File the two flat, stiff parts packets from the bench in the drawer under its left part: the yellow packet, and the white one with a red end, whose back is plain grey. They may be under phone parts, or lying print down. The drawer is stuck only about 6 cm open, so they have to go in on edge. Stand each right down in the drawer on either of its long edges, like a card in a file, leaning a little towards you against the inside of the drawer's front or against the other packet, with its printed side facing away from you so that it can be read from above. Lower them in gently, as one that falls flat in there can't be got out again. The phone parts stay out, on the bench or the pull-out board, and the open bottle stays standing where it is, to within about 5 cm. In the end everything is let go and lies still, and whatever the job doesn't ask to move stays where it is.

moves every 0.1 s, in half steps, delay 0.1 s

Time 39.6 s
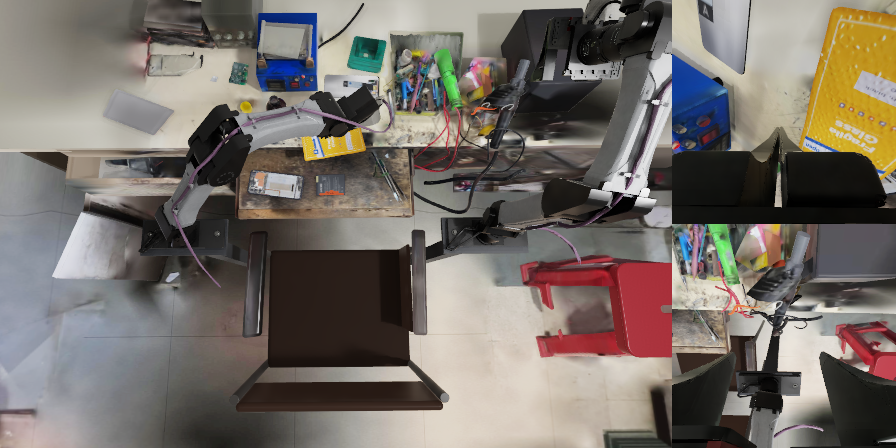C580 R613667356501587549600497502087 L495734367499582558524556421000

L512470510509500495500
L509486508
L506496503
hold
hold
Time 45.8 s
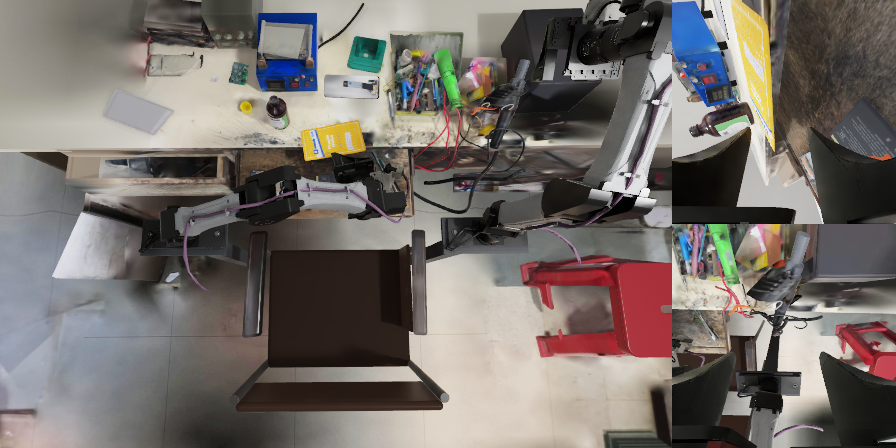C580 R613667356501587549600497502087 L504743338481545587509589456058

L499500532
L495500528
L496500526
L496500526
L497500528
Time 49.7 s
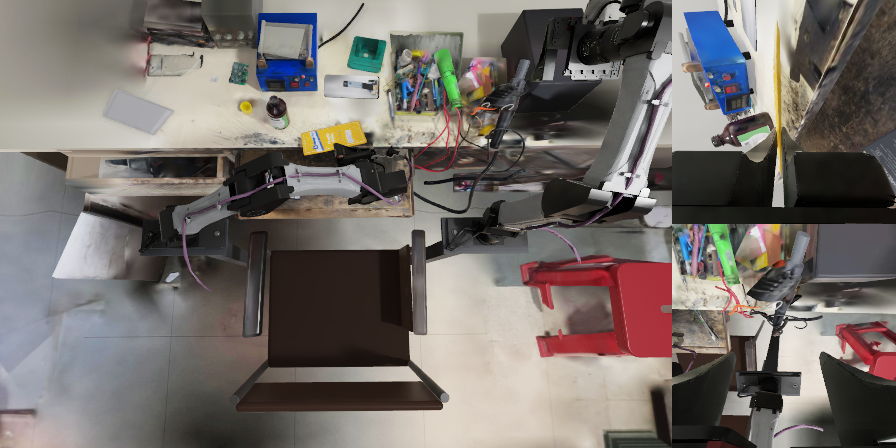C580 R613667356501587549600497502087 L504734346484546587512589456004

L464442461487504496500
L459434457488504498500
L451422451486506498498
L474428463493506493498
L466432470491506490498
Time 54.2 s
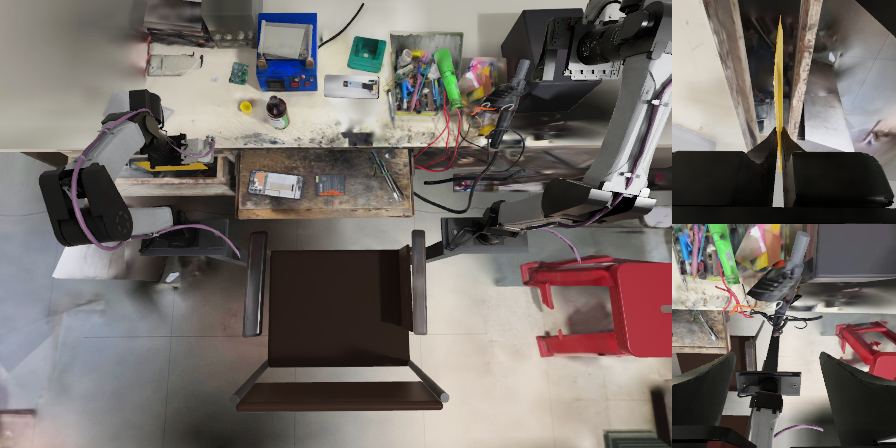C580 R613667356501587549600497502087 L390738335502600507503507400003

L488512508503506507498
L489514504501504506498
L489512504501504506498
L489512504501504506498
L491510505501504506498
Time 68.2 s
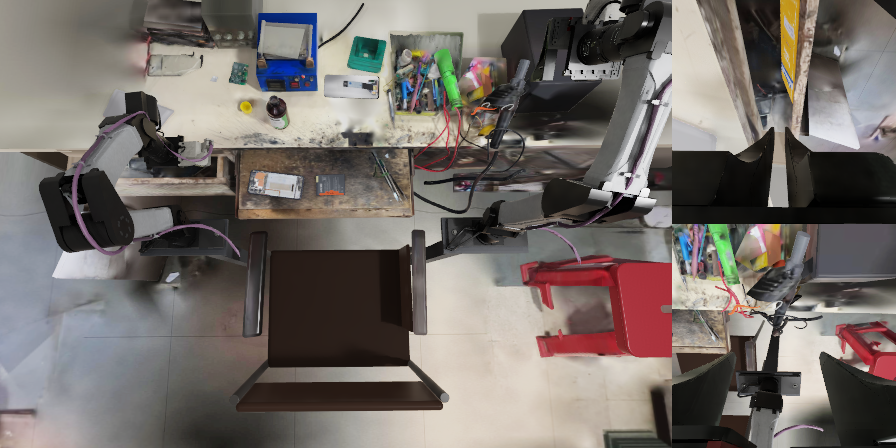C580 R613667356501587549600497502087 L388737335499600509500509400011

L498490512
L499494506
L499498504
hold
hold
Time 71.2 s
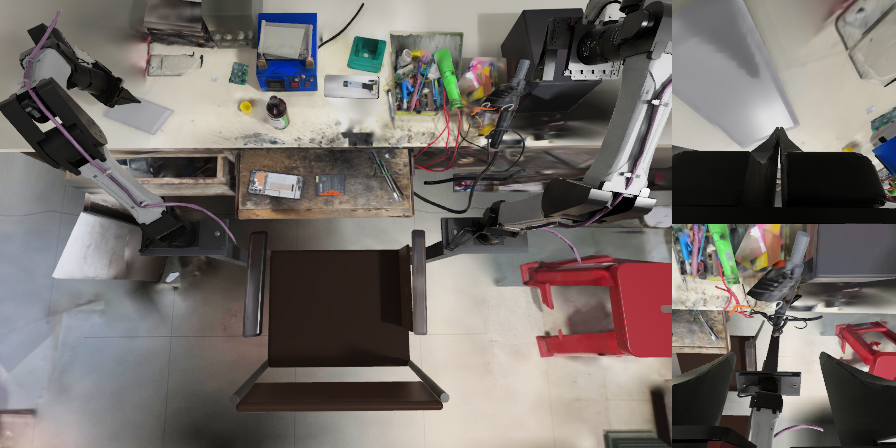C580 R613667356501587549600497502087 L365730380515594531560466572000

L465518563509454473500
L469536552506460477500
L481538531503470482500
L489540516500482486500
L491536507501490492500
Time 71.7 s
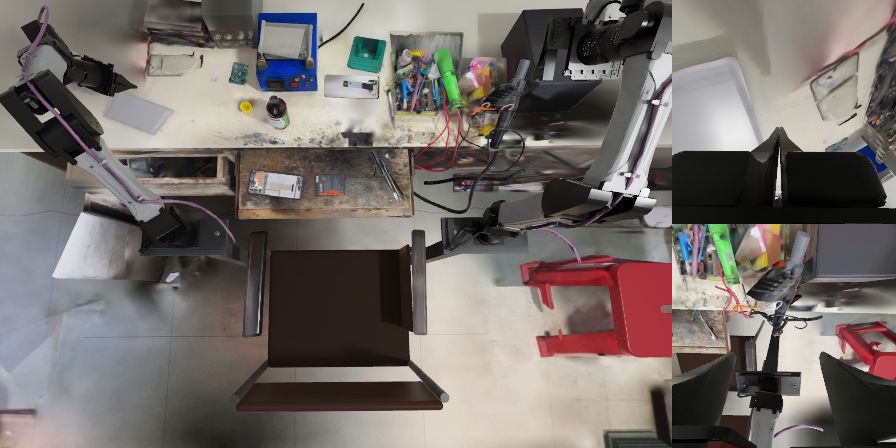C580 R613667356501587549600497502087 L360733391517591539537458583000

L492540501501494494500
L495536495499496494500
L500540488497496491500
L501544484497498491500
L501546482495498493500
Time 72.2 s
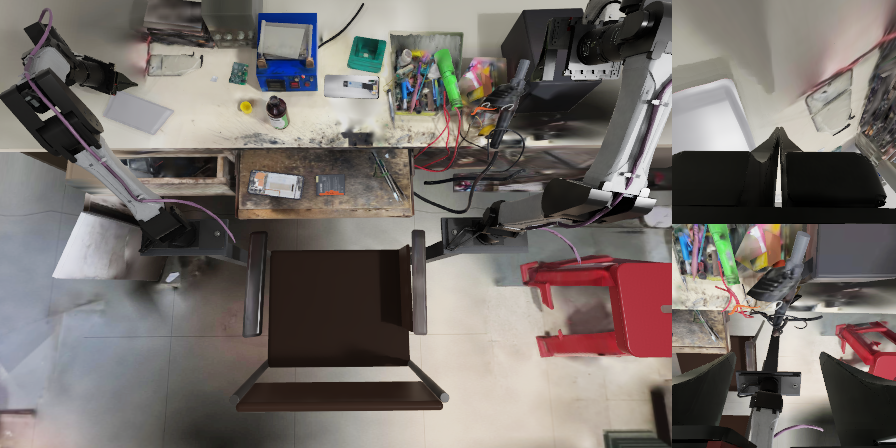C580 R613667356501587549600497502087 L358736394516589542534455583000

L501546480495498493500
L501546482495498493500
L501546482495498493500
L501540482495498493500
L501534480495498493500
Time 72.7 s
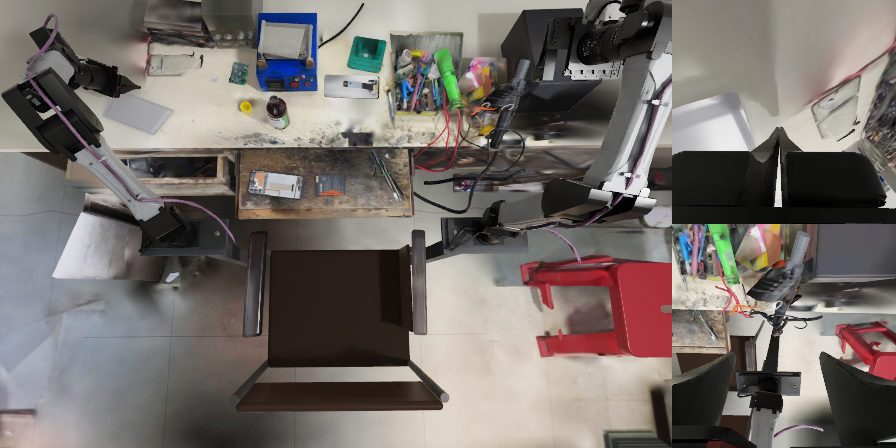C580 R613667356501587549600497502087 L358740394516589542534455583000

L501528482497498493500
L501528482497498493500
L501526482495498493500
L501526482495498493500
L501522484497500495500
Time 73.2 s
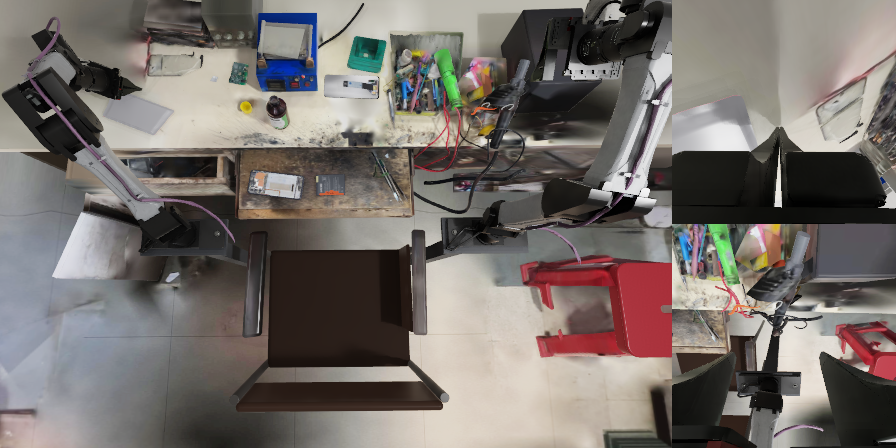C580 R613667356501587549600497502087 L358741393517590541533456583000

L502514490
L502514490
L502514490
L502514490
L503512492
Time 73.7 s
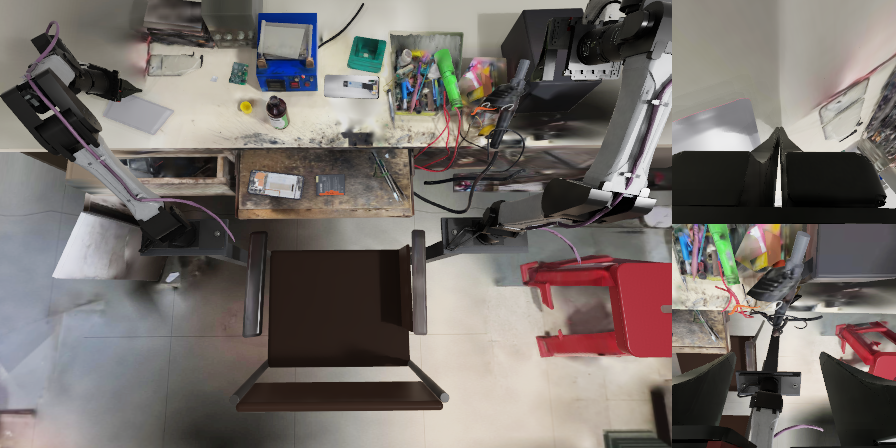C580 R613667356501587549600497502087 L358742393519589543531454583000

L503512492
L503512492
L501512492
L501512492
L501512492
L501512492
L501512492
L501512492
L501512492
L501510480
L501510468
L503510456
L500508449493500503500
L494508448493500505500
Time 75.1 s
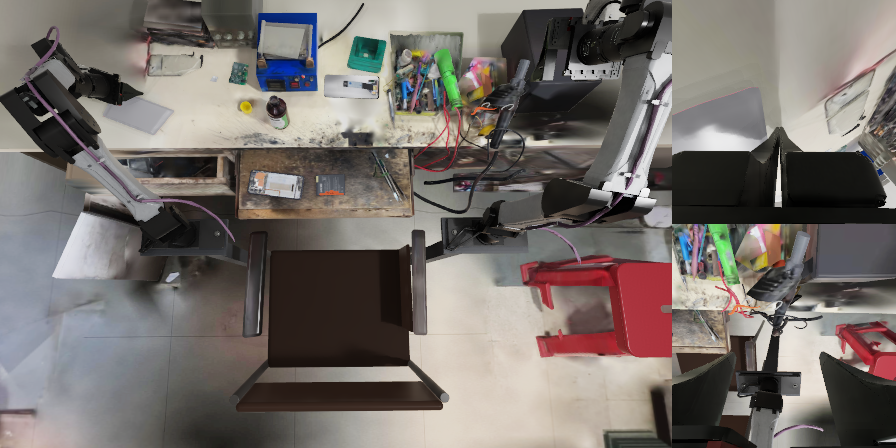C580 R613667356501587549600497502087 L360742389521588544531452582000

L490506450493500507500
L488506449493500507500
L486504449494500509500
L484504451494500511500
L482502450494500511500
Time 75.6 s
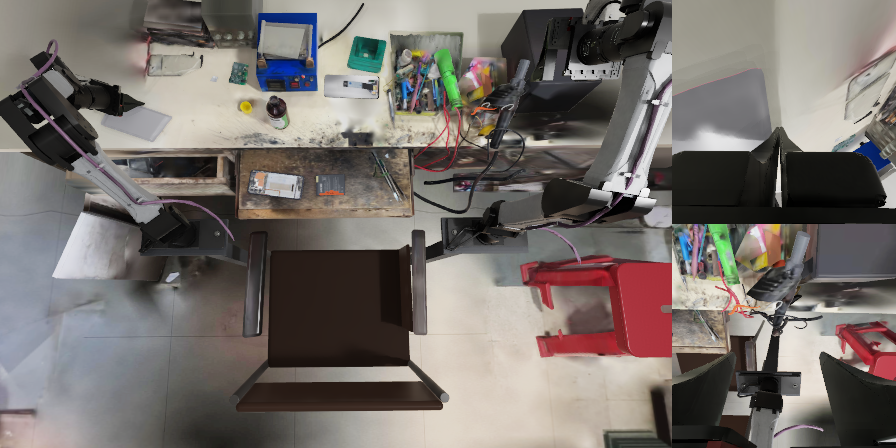C580 R613667356501587549600497502087 L361742381524587543530451582000

L482502452494500511500
L480500452496500513500
L480500452496500513500
L480498452494500513500
L479498454496500513500
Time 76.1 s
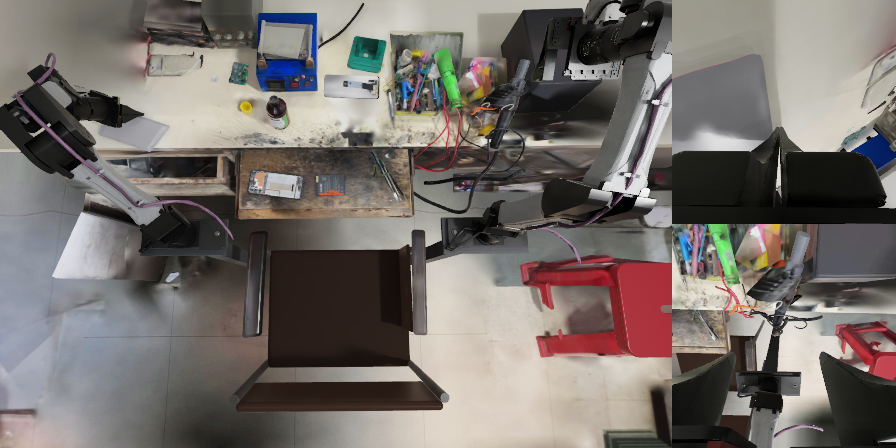C580 R613667356501587549600497502087 L361742373524587543529451582000

L480496452496500513500
L481492468500502512500
L482486487504506513500
L487468506514512514500
L491450517524516514500
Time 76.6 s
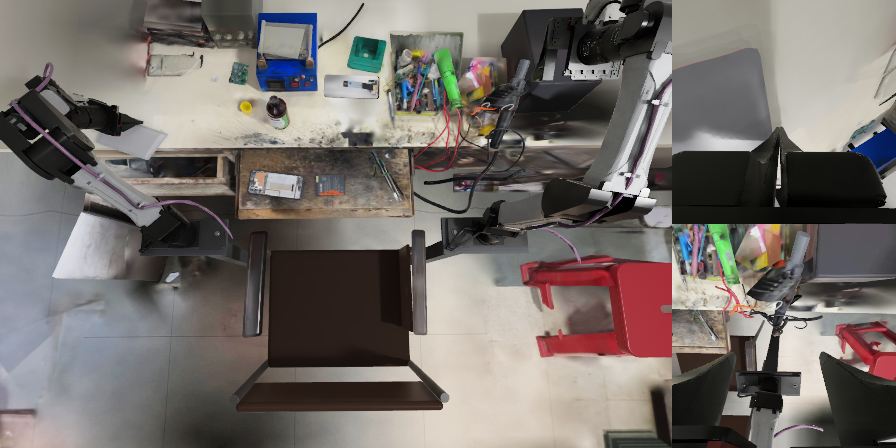C580 R613667356501587549600497502087 L361742368525587543531451581000

L491422527534518516500
L492396537544520517500
L489398539540514515500
L488412536535510512500
L489434529525504506500
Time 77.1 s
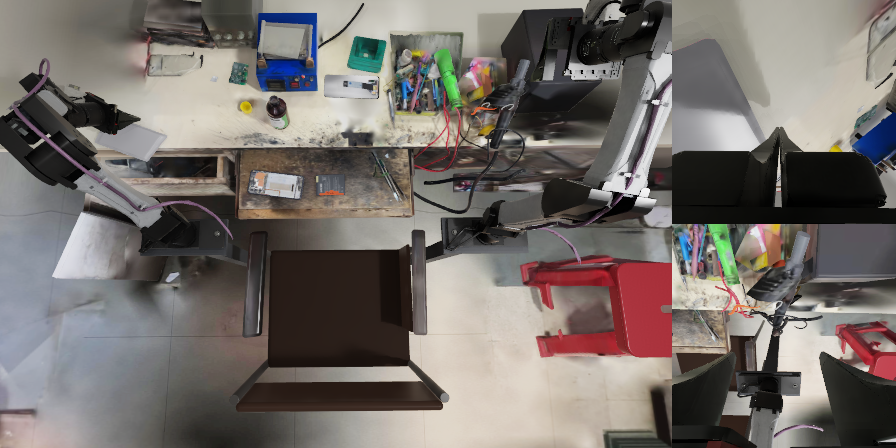C580 R613667356501587549600497502087 L362737369524584549542446573000

L489442527521502506500
L489442527521502506500
L487442526519500505500
L488448522517500505500
L489460518513500504500
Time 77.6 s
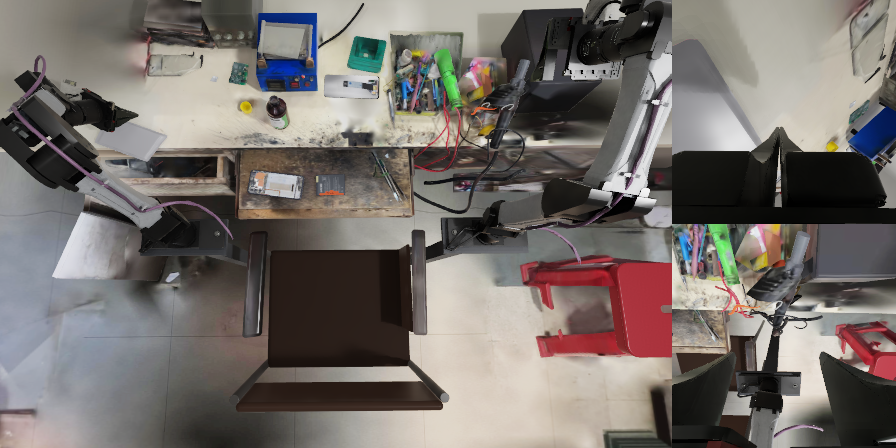C580 R613667356501587549600497502087 L362733370524581553543442569000

L491474515508500503500
L492486511
L495494505
hold
hold
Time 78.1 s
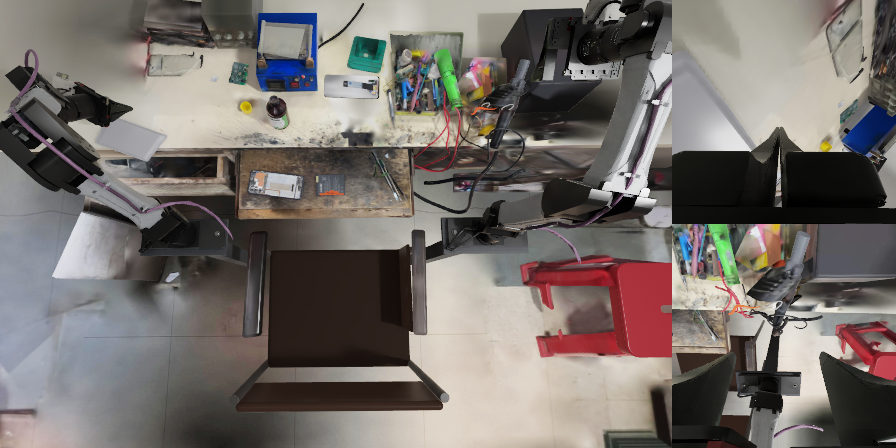C580 R613667356501587549600497502087 L361729372523579557545440566000

hold
L494500475507496495500
L486498449512494488500
L485498422517492483500
L493504412520496479500
L503506419522500479500
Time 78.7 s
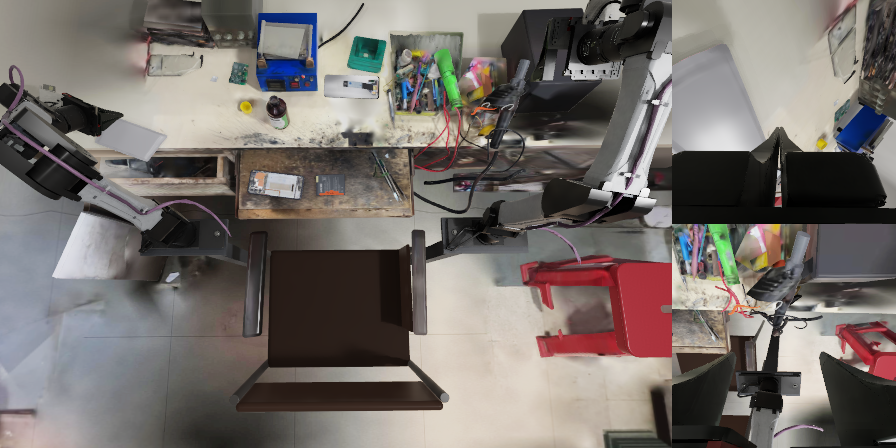C580 R613667356501587549600497502087 L355727364522574564537433565000

L507504420524502478500
L509502420526502478500
L507502424526502480500
L504512426527502482500
L505524424528504480500
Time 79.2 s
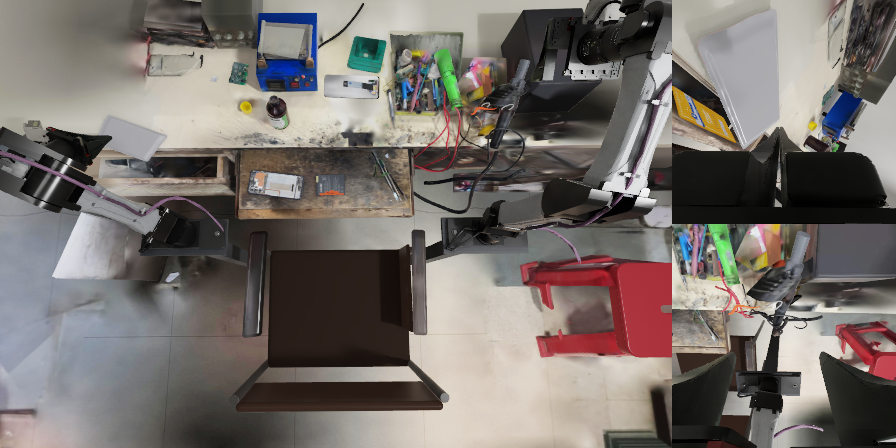C580 R613667356501587549600497502087 L351725347526561575523421557000

L505532434525504482500
L502546462521506493500
L498550486518506503500
L505552493512506500500
L507550493509504497500
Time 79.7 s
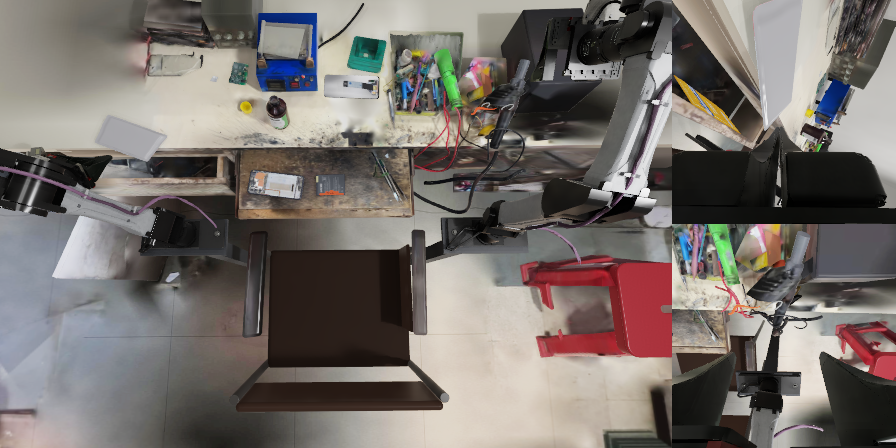C580 R613667356501587549600497502087 L349731337530550581516414548000

L511546494505502495540
L513540496503502494540
L517538497503502492540
L521536497502502490519
L521536497502500490512
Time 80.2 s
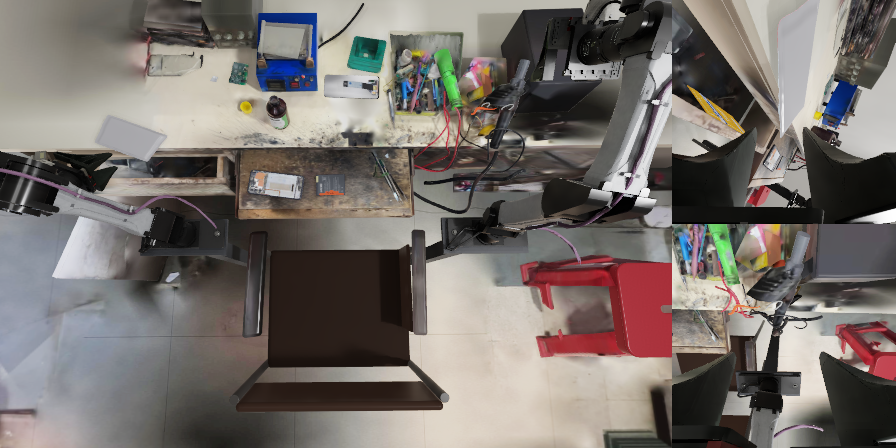C580 R613667356501587549600497502087 L348736337530549582518413546051

L521536495502500490500
L525536496500500488500
L529530495500500486500
L529524495500500486500
L527522494500500488500
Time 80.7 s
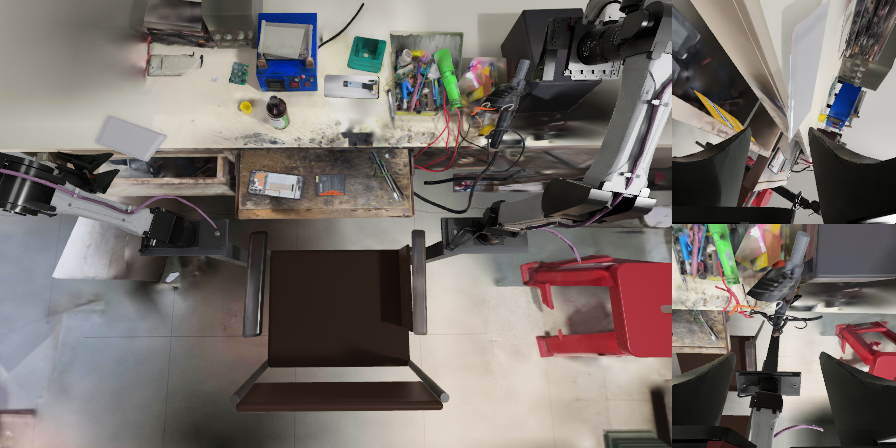C580 R613667356501587549600497502087 L347739337529549582519413545058

L527522494500500488500
L527522494500500486500
L527520494500500486500
L523516496500502490500
L512508498
L506502501
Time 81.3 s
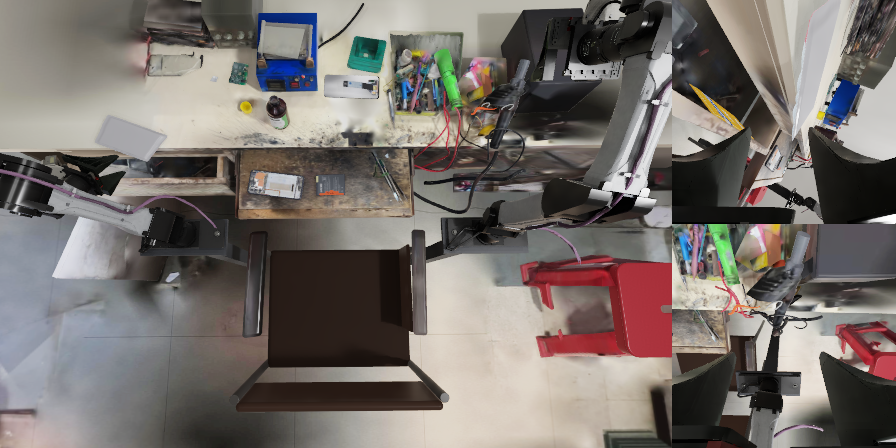C580 R613667356501587549600497502087 L350742336531548582515412545058

hold
hold
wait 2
L507500517
L513500533
L511498528
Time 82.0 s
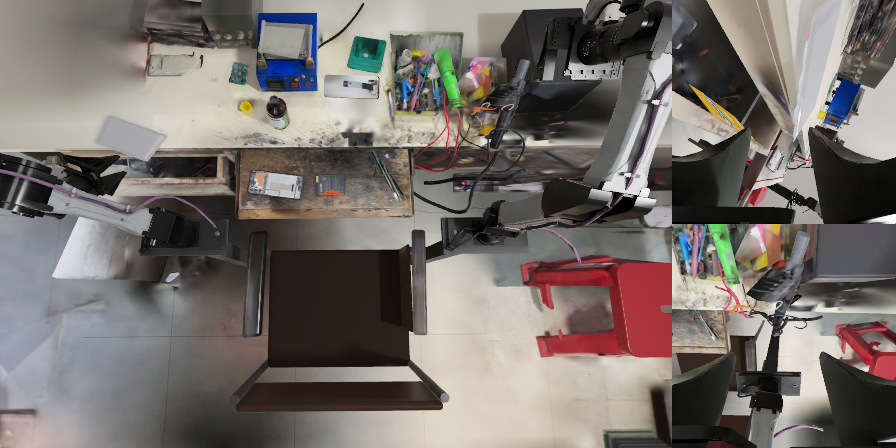C580 R613667356501587549600497502087 L351743337531548582516412545058

L511490530
L505486531
L507484534
L504480525
L500478522
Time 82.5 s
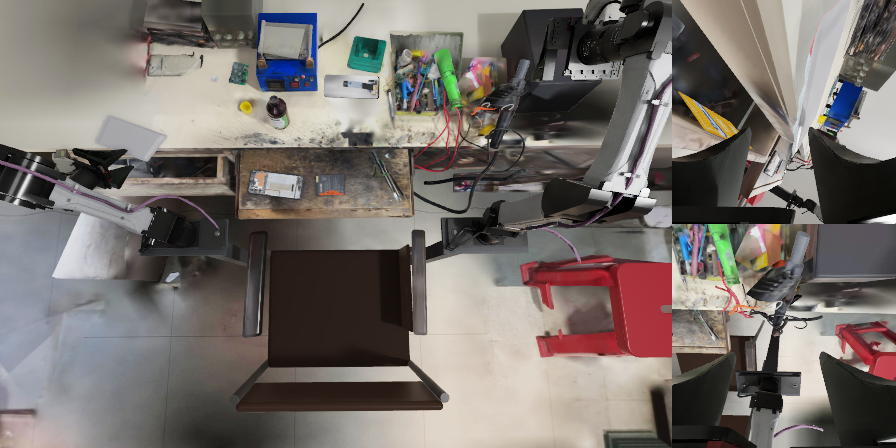C580 R613667356501587549600497502087 L354745342533548582514412545058

L496478522
L500478524
L500478524
L500480524
L498480522
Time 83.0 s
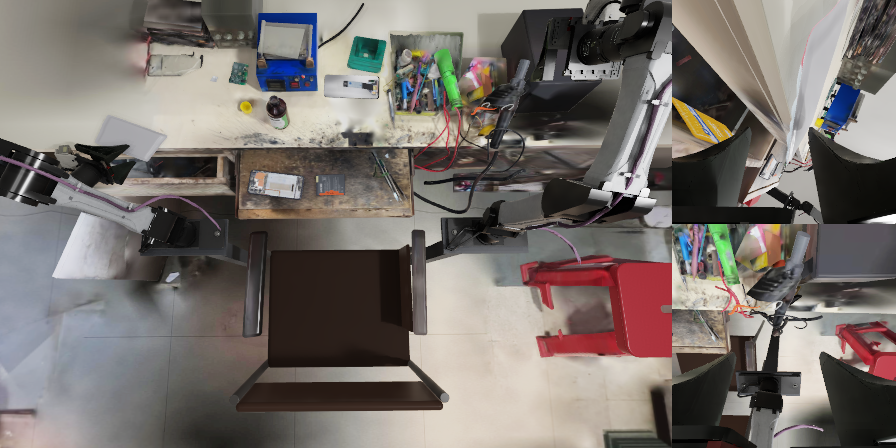C580 R613667356501587549600497502087 L355745345533548582514412546058

L497478516
L496478512
L492480509
L492480509503498507500
L492480509503498507500
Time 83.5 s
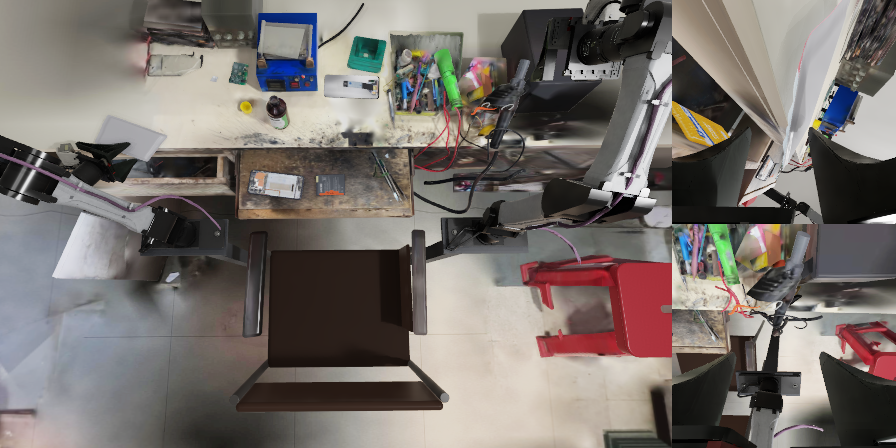C580 R613667356501587549600497502087 L355745346533548582512412546058

L492480509503500507500
L493484507
L495492505
L495494503
L495496503
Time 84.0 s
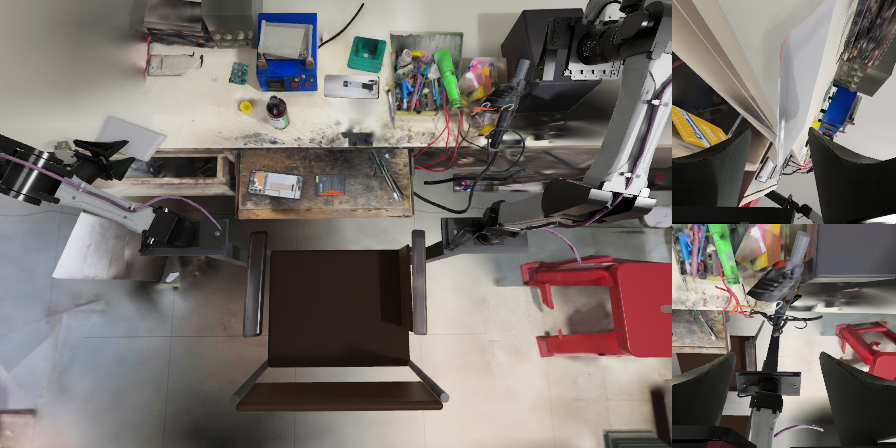C580 R613667356501587549600497502087 L355743347532547582514412546058

L496498501
L496498501
L496498501
L496500501
L496500501
L496498501
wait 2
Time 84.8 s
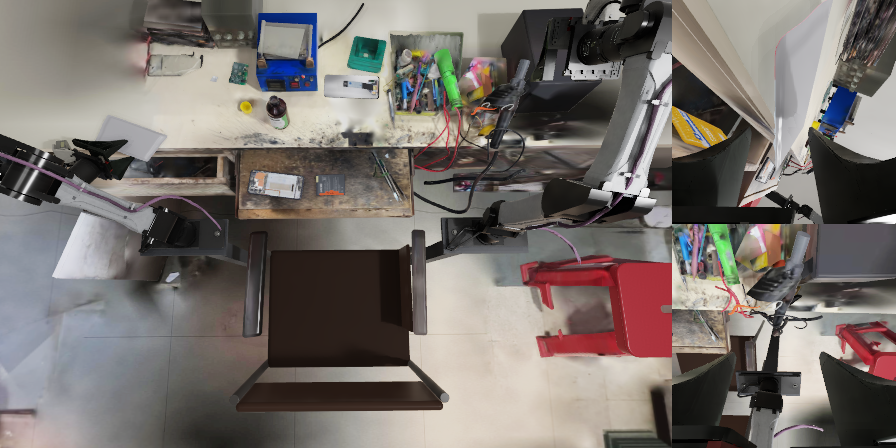C580 R613667356501587549600497502087 L355742347531547582514412545058

hold
hold
L500500500500500500460
L500500500500500500460
L500500500500500500460
L500500500500500500481
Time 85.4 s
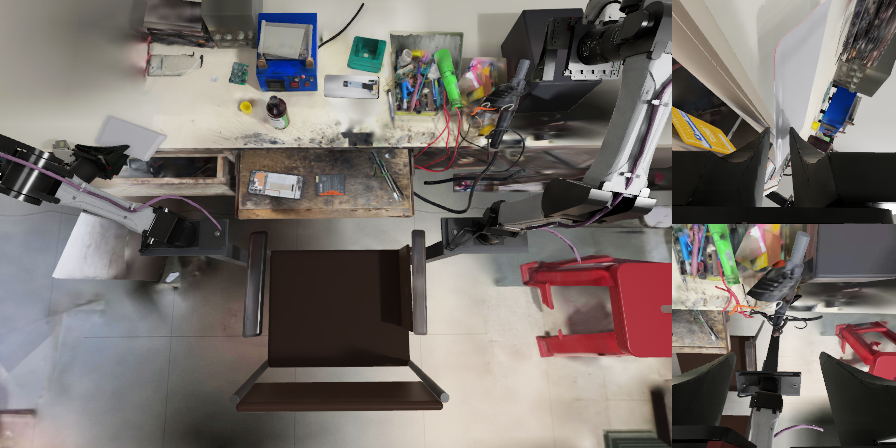C580 R613667356501587549600497502087 L354742348531547583514412544019

L500506498496500499484
L501514494492498499485
L501514494492498501485
L503514494492498499485
L499504496495498503490
L494492499497498508490
L486468502501500518490
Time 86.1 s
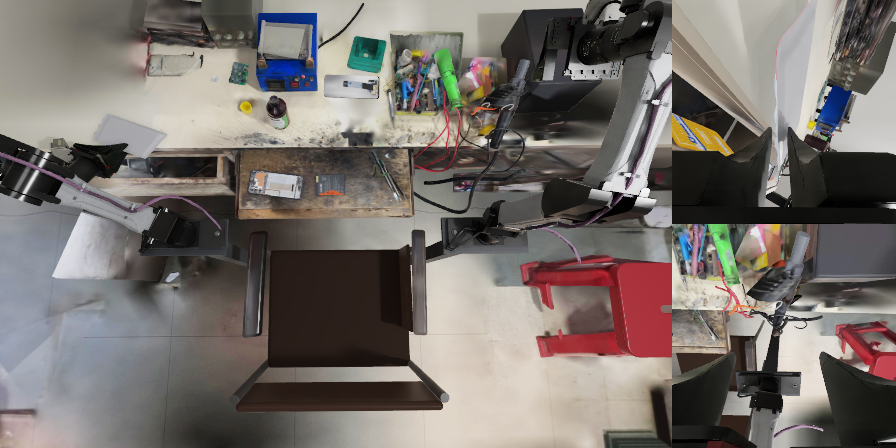C580 R613667356501587549600497502087 L354740348531545584515411542016

L479446505506500527490
L494428499497506518490
L513418492487514506488
L521430483483524515490
L521436481489532531491
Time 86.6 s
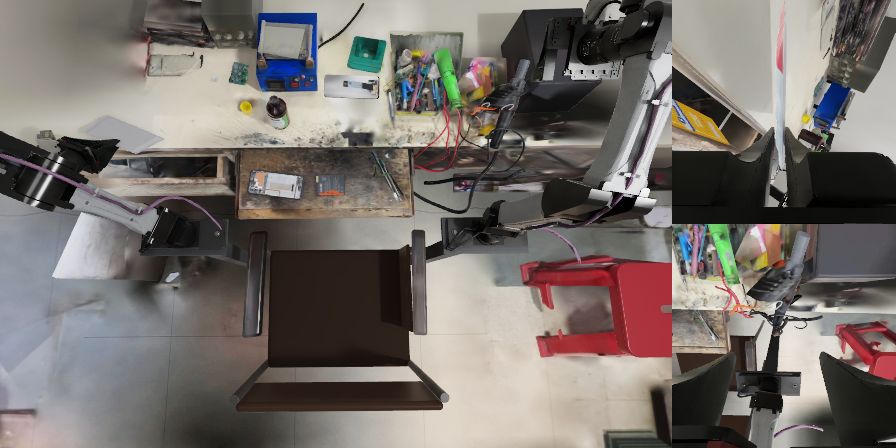C580 R613667356501587549600497502087 L355728347532553578518415550010

L520446475493534541491
L523456473493536543491
L523464473493536543491
L522468475493538543491
L524472480493536541491
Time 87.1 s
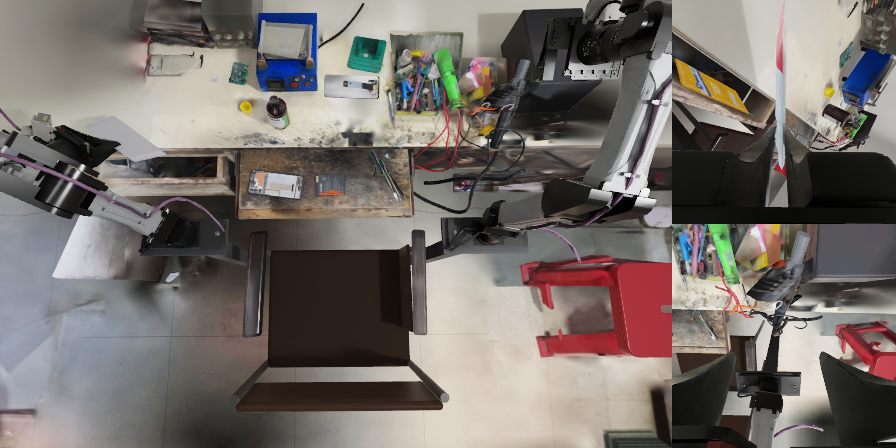C580 R613667356501587549600497502087 L362719341536569563546428553010

L525476484491536539491
L528480489492536537491
L528482489490534537491
L530486491488534535491
L534490491486532532491
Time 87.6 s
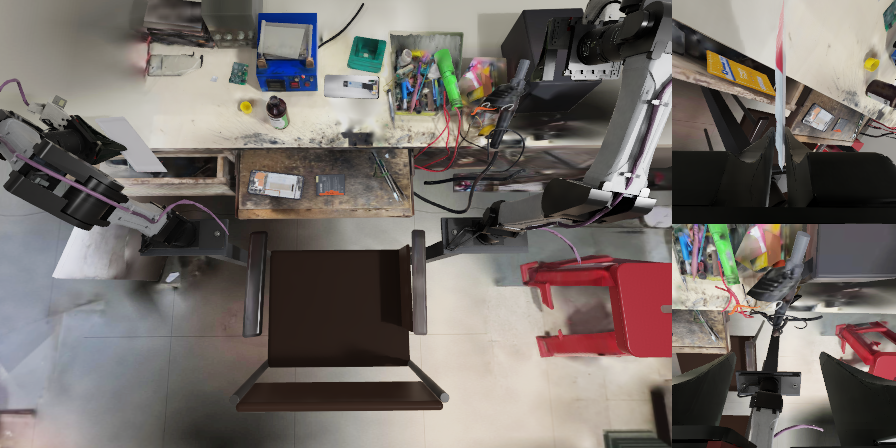C580 R613667356501587549600497502087 L368715337529583547574449544010

L536496494487532530491
L537498494485530530491
L542504493483530530491
L544508491481528527491
L542512489479526527491
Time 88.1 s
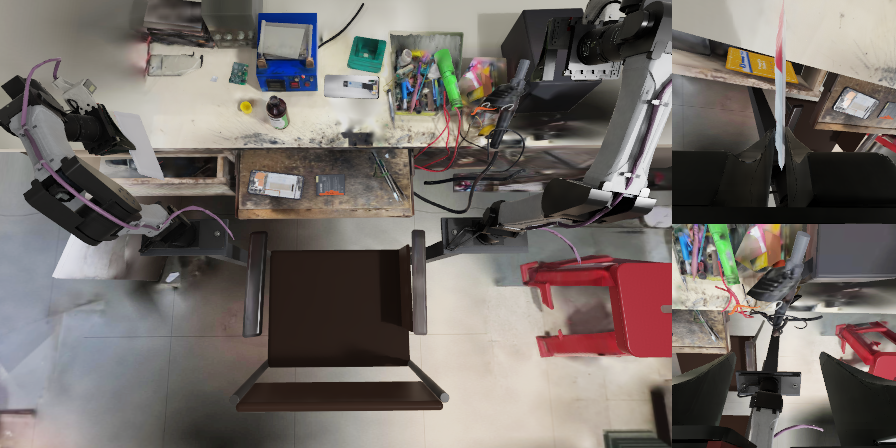C580 R613667356501587549600497502087 L376713338517593532593474527010

L538512488479524527491
L538512488479522529491
L538510488479522529491
L525510486487558530491
L511508486491594529491
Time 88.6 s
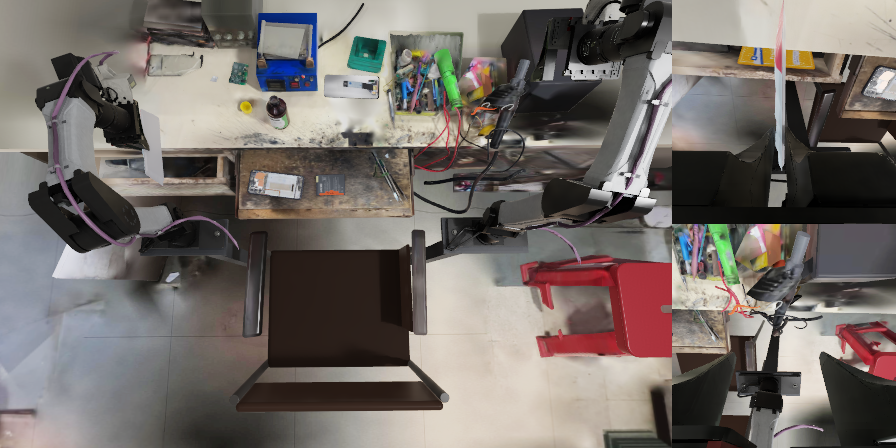C580 R613667356501587549600497502087 L385713338501598519600498505010

L500508486495624528491
L500508488496644526491
L500508490496654526491
L501508494494660525491
L505508497493662527491
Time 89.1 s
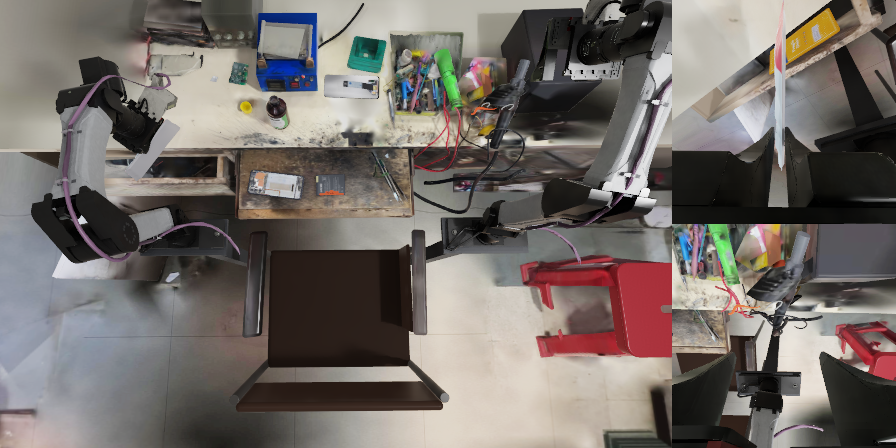C580 R613667356501587549600497502087 L385713336496598519574516435010

L506510499493664527491
L508538501495618517491
L510564504495574507491
L512588504494538499491
L512596498493520495491
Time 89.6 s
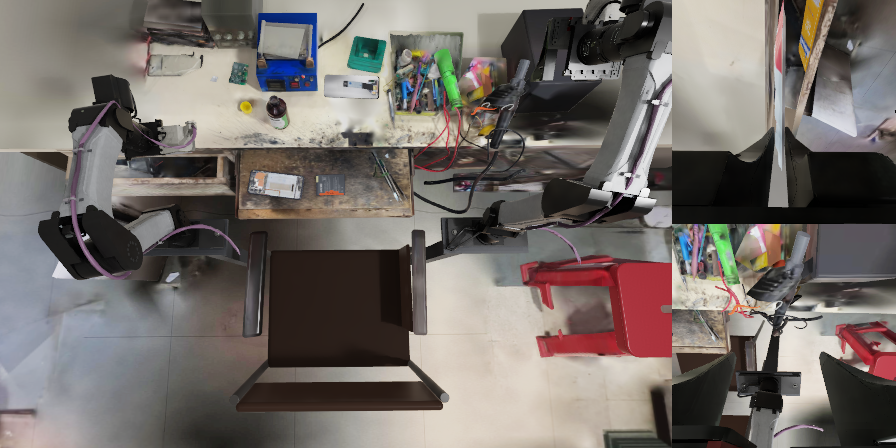C580 R613667356501587549600497502087 L384718337495598521507522403010

L513592492491512492491
L514584488491508492491
L514574488493504491491
L514568488493504491491
L514558486491504490491
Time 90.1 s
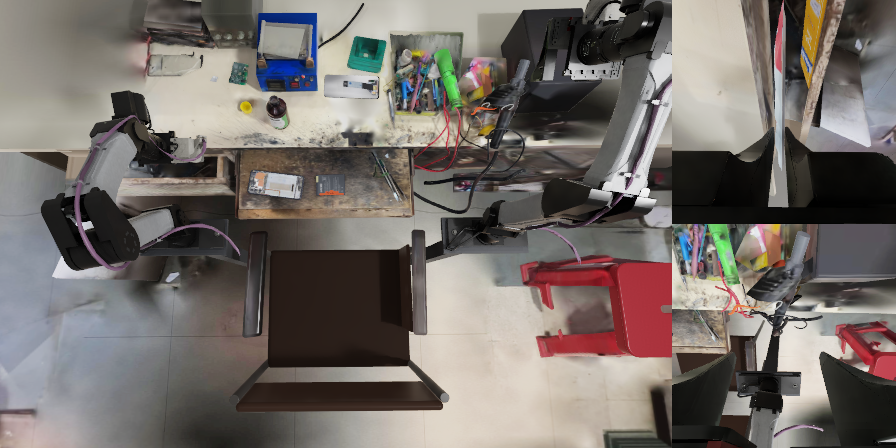C580 R613667356501587549600497502087 L384733338495598522501522402010

L514550486491502490491
L514544488493502491491
L514540488495502491491
L514538486493502491491
L514536486493502491491
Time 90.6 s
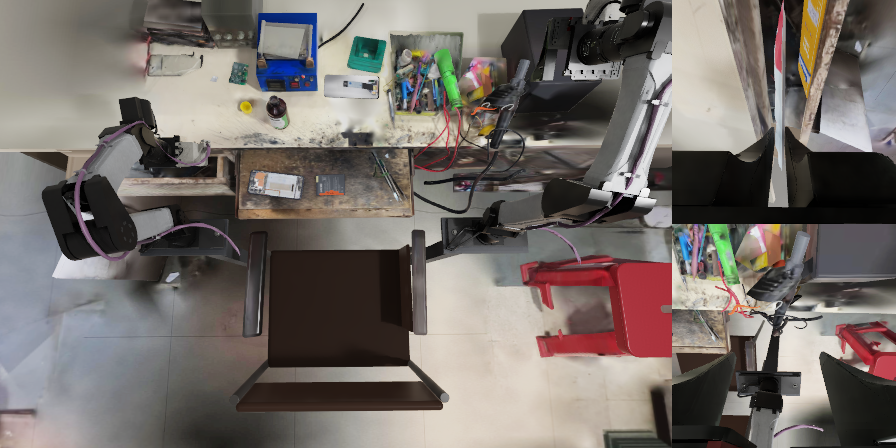C580 R613667356501587549600497502087 L384739338495598521501521402010

L514536488493502491491
L514534488495502491491
L514528486495502491491
L516522487493502491491
L514520486493502491491
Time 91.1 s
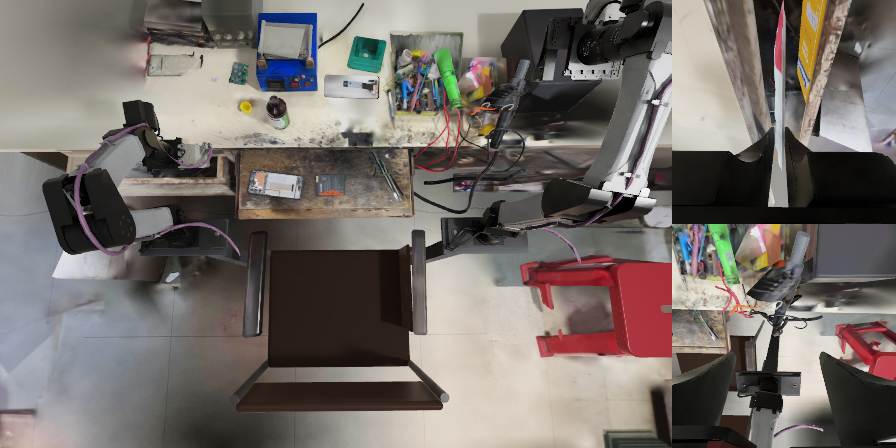C580 R613667356501587549600497502087 L384742338495598520501521402010

L514518488495502491491
L514516490495502491491
L514516490495502491491
L514514490497502491491
L513510494499502494491
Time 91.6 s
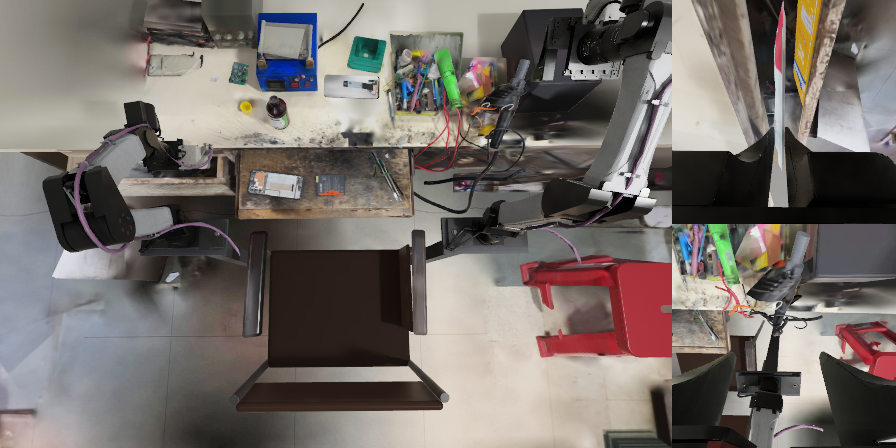C580 R613667356501587549600497502087 L384743337496598519501519402010

L509506497
L504502503
hold
hold
hold
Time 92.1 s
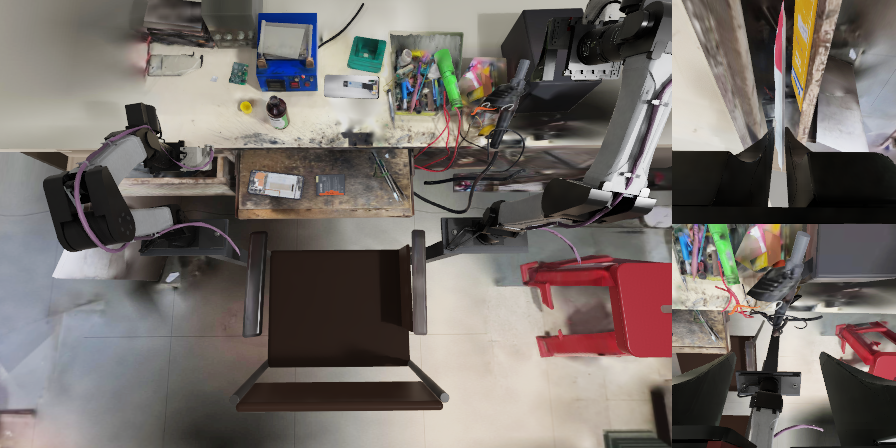C580 R613667356501587549600497502087 L385744337499598519501519402010

hold
L500522500
L500544500
L501558492
L502562488
L502560490
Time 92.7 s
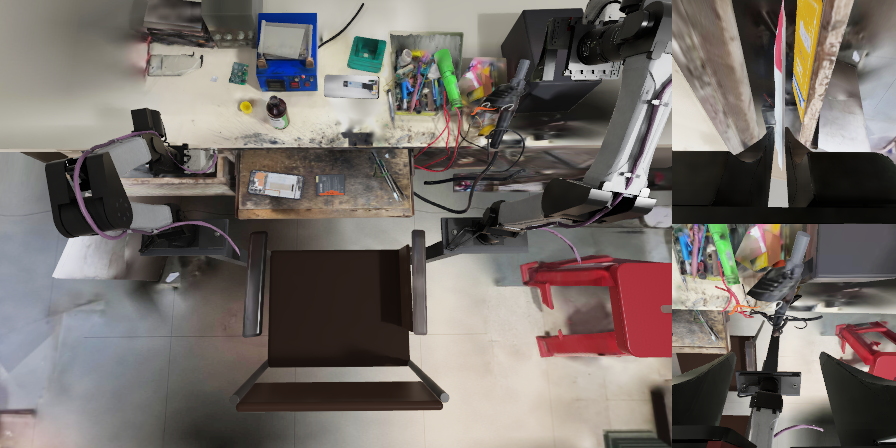C580 R613667356501587549600497502087 L385752337498598520501520402010

L502560490
L501552492
L501546492
L501540494
L501538494
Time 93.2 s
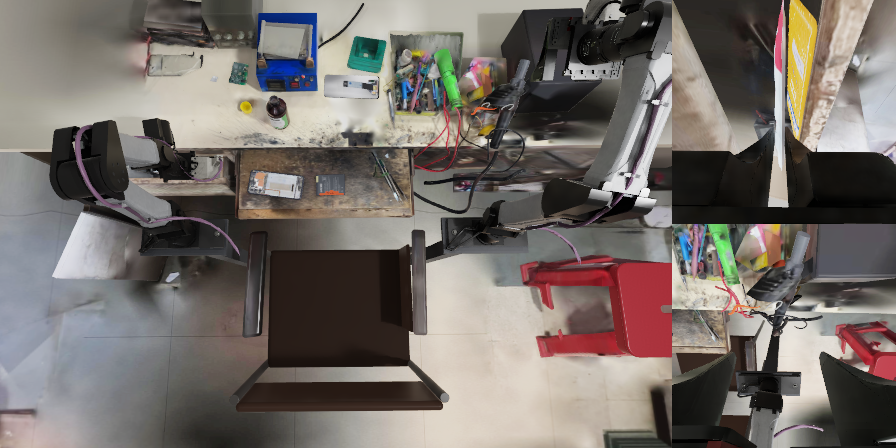C580 R613667356501587549600497502087 L385764337498598520501520402010

L501526494
L501522496
L500520502
L500520500
L503514496
